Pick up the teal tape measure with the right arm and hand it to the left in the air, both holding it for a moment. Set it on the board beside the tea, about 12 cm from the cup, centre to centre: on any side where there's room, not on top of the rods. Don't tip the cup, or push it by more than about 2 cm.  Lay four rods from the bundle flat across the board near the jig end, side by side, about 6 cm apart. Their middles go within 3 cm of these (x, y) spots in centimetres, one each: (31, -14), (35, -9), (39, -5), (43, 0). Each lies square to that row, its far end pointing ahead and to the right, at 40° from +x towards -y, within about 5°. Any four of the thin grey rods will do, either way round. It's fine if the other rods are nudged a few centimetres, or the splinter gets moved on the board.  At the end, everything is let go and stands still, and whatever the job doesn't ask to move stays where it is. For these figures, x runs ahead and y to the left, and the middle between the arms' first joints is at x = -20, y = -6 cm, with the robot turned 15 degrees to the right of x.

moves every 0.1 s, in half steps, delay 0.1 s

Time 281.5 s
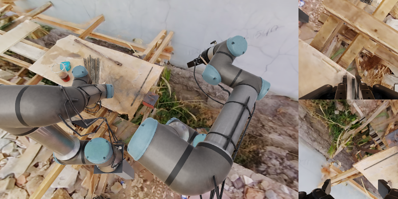C560 R565669407474582551411500455087 L410741386500600500401500487018

L499510497
L500510500
L500510500
L500508500
L500510500
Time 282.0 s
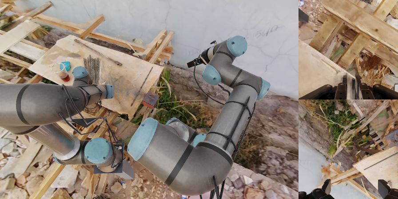C560 R565669407474582551411500455087 L410742386500600500401500487018

L499508497
L500500500
hold
L500498500
hold
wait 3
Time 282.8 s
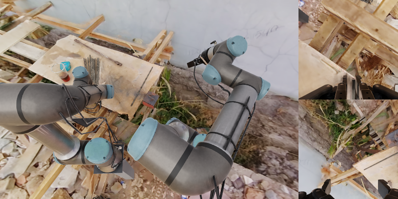C560 R565669407474582551411500455087 L410742386500600500401500487018

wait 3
L498498499
L498498499500502500482
L498500499500502500482
L498500499500502500482
hold
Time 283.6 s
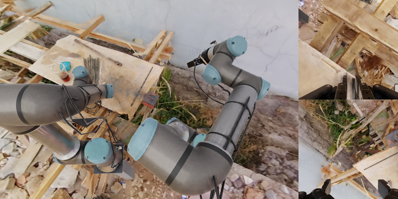C560 R565669407474582551411500455087 L410742386500600500401500487011

L500500500500500500489
L500500500500500500495
L503498499500498500495
L506494500500498500495
L516494502500494500495
L526494504500492500495
L536496506500490500495
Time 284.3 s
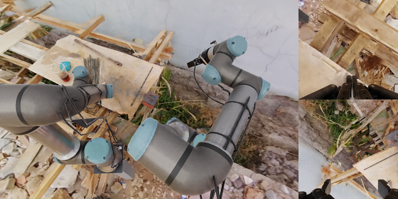C560 R565669407474582551411500455087 L411741387500600500401500486005

L543498507500488500495
L539502505500488500495
L533504505500490500495
L523504503500492500495
L514502502
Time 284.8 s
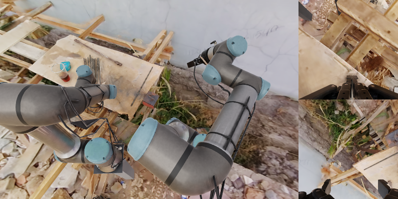C560 R565669407474582551411500455087 L416741388500600500402500480005

L508502501
L504502500
hold
hold
hold
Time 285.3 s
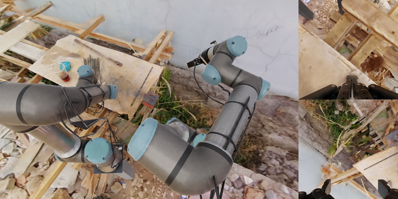C560 R565669407474582551411500455087 L417741388500600500402500479005

L503502499500500500514
L502502501500502500511
L500500500500502500511
L500500500500500500511
L498480506500500500509
